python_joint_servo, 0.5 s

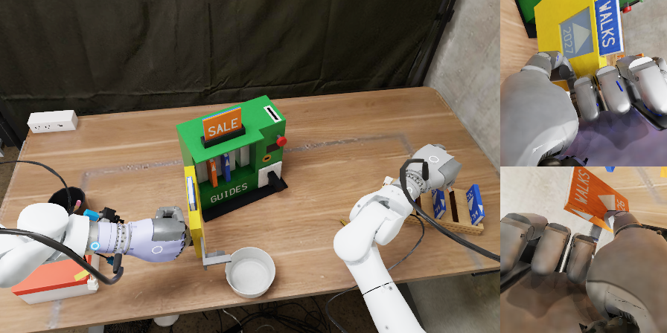R joints -52 0 -12 -97 -127 -66 36, 524 -439 176, 26 -56 -78, -8 80 -60, 7, tips -56 -153 225, -56 -170 228, -30 -142 132, -9 -145 129, 10 -152 121. L joints -67 74 160 -109 109 12 45, 480 176 163, 83 -27 -48, -31 -95 0, 0, tips -46 170 207, -49 176 211, -24 157 120, -4 160 116, 15 165 107. Camera 35 94 876, 62 -11 -77, -18 -98 0
right.servo_j([-0.915, -0.008, -0.204, -1.699, -2.217, -1.145, 0.628])
right.gripper.move(0.007)
right.move_thumb(-0.056, -0.153, 0.225)
right.move_index(-0.056, -0.170, 0.228)
right.move_middle(-0.030, -0.142, 0.132)
right.move_ring(-0.009, -0.145, 0.129)
right.move_little(0.010, -0.152, 0.121)
left.servo_j([-1.164, 1.283, 2.795, -1.896, 1.911, 0.203, 0.788])
left.gripper.move(0.000)
left.move_thumb(-0.046, 0.170, 0.207)
left.move_index(-0.049, 0.176, 0.211)
left.move_middle(-0.024, 0.157, 0.120)
left.move_ring(-0.004, 0.160, 0.116)
left.move_little(0.015, 0.165, 0.107)

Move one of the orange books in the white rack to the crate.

right.servo_j([-0.848, 0.094, -0.046, -1.703, -2.212, -1.118, 0.653])
right.gripper.move(0.000)
right.move_thumb(-0.057, -0.153, 0.226)
left.servo_j([-1.164, 1.286, 2.801, -1.892, 1.912, 0.196, 0.792])
left.move_thumb(-0.047, 0.169, 0.208)
left.move_little(0.015, 0.166, 0.107)
